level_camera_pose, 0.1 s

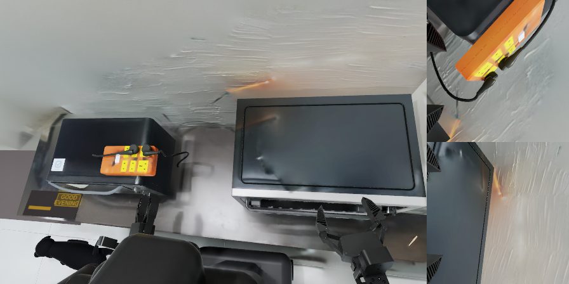R 144 762 98, -17 28 94, 98 0 18, 94. L -426 903 145, 11 11 99, 74 -68 0, 69. Camera 1215, -21 92 33, 97 22 0
R536691275483528594598500518094 L394726286511511599574432500069

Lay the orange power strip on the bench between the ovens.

L393727287505508600556417504068
